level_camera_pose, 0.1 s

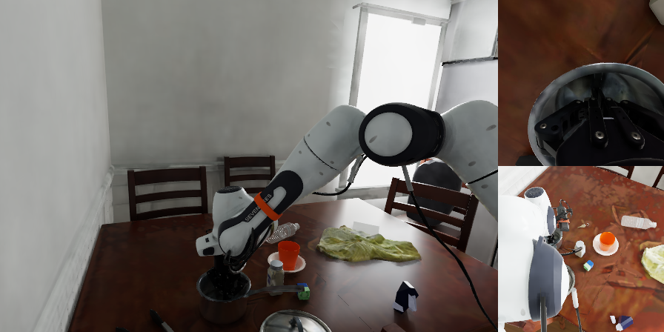R -37 580 745, 3 100 5, 88 0 -48, 7. Camera 602, 1 22 97, 100 -5 0
R491645436503600505588500452007

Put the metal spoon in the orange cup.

R492642436503600505588499452000
